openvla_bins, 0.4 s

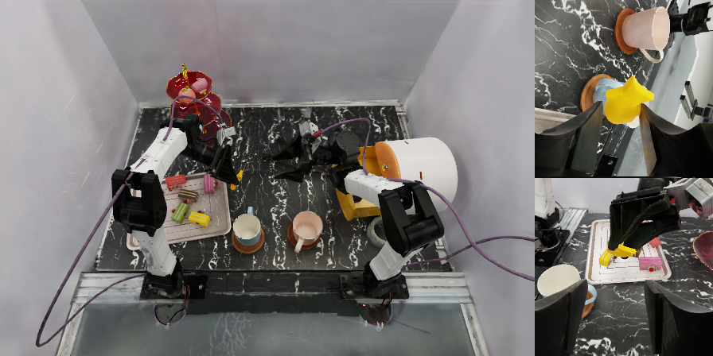R 29 -38 850, -100 6 -7, -9 -84 53, 58. L -102 5 905, 86 38 35, 39 -3 -92, 35. Camera 953, -2 -51 -86

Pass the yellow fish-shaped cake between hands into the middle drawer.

128 128 128 128 128 128 155 142 119 111 89 142 87 0
